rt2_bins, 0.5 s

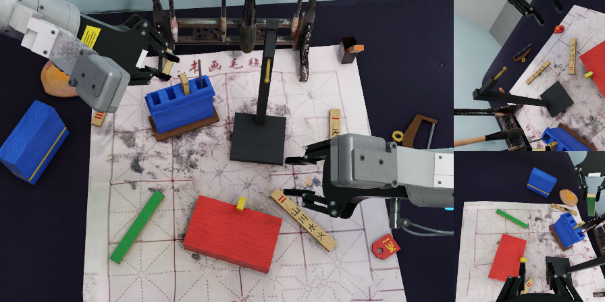R 381 -45 245, 29 73 -62, 95 -13 29, 28. L 552 109 237, 8 -71 -70, -66 49 -57, 18. Camera 164 52 808, 41 -3 -91, -6 -100 0

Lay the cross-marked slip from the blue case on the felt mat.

0 127 128 127 128 128 128 153 112 128 127 154 87 72 255
